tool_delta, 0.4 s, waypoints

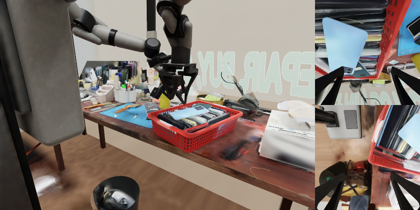R 67 125 523, -2 100 -1, 58 2 82, 89. L 90 210 738, 33 91 24, -59 0 81, 89. Camera 349, 0 30 95, 100 0 0

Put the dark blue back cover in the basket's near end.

L501596498478499450501
